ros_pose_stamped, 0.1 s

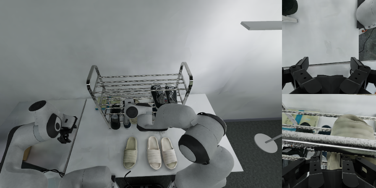R 499 110 259, 59 16 -79, 19 -98 -6, 32. L 244 452 368, 1 -3 -100, -100 6 -1, 85. Camera -81 -4 1135, 65 1 -76, -1 -100 -2
right_pose: {position: {x: 0.4993, y: 0.1104, z: 0.2590}, orientation: {x: -0.944, y: -0.081, z: -0.316, w: 0.060}}
right_gripper: {position: 0.0317}
left_pose: {position: {x: 0.2437, y: 0.4522, z: 0.3679}, orientation: {x: 0.686, y: -0.728, z: 0.014, w: 0.006}}
left_gripper: {position: 0.0848}

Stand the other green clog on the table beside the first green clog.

right_pose: {position: {x: 0.4988, y: 0.1111, z: 0.2601}, orientation: {x: -0.943, y: -0.081, z: -0.316, w: 0.060}}
right_gripper: {position: 0.0000}
left_pose: {position: {x: 0.2438, y: 0.4522, z: 0.3679}, orientation: {x: 0.686, y: -0.727, z: 0.014, w: 0.007}}
